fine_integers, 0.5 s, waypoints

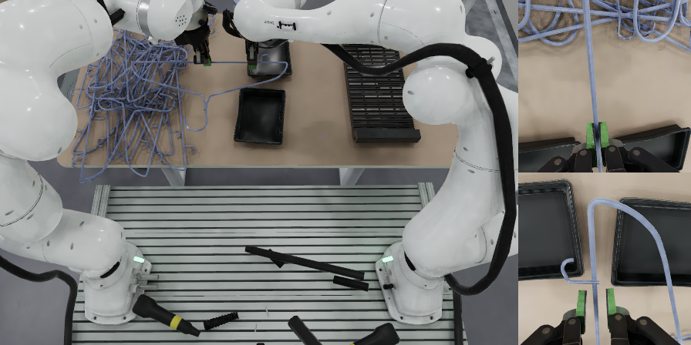R 537 30 120, 0 0 -100, -100 1 0, 19. L 538 162 123, 9 -9 -99, 100 0 9, 4. Camera -192 7 945, 42 0 -91, 0 -100 0
53743,3032,11957,22140,-22281,-88,1945,53824,16207,12251,21369,21180,-4,404

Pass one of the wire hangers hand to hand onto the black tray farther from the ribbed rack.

53805,3076,11842,22140,-22273,107,0,53820,16214,12254,21370,21196,3,0
